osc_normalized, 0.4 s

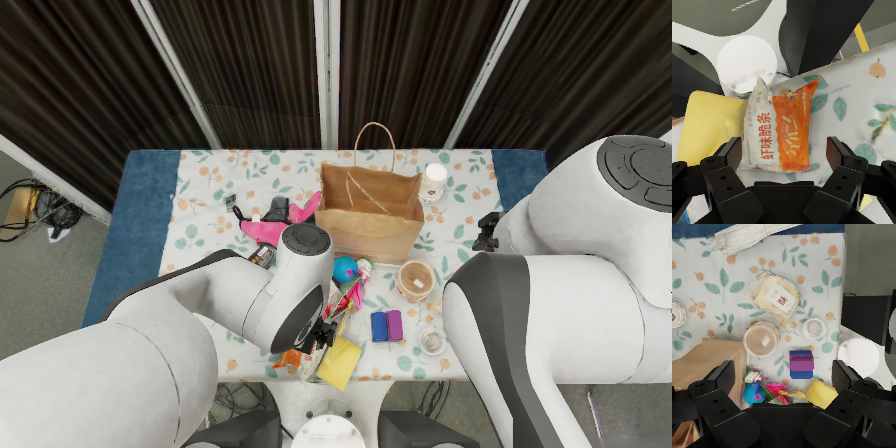R 337 -253 329, 3 -2 -100, -100 0 -3, 85. L 271 49 90, -32 12 -94, 34 94 0, 75. Camera 200 -37 872, 38 1 -92, 0 -100 -2

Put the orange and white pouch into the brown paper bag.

[0.000, 0.000, 0.000, 0.000, 0.000, 0.000, -1.00, -0.038, 0.012, -0.184, 0.000, 0.000, 0.000, -0.58]
